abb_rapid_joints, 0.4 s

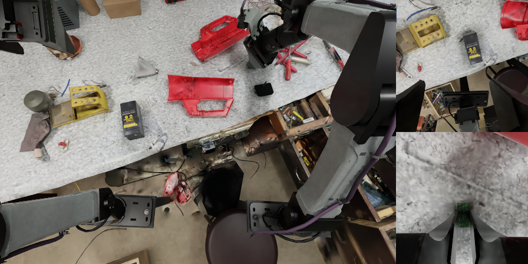R joints 3 125 93 -37 -29 -52, 472 -152 21, 29 50 -82, 86 -50 0, 15. L joints 11 85 109 -87 5 9, 274 273 299, 47 0 -88, 0 -100 1, 87. Camera 52 0 543, 31 3 -95, 4 -100 -2
T_ROB_R: MoveAbsJ [2.7,125.2,92.7,-36.7,-29.0,-51.9], vmax, fine, tool0;
T_ROB_R: g_MoveTo 14.9;
T_ROB_L: MoveAbsJ [11.0,85.2,109.2,-86.8,5.5,9.5], vmax, fine, tool0;
T_ROB_L: g_MoveTo 87.0;

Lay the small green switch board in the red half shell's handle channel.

T_ROB_R: MoveAbsJ [4.0,117.9,90.1,-38.8,-28.8,-54.4], vmax, fine, tool0;
T_ROB_R: g_MoveTo 0.0;
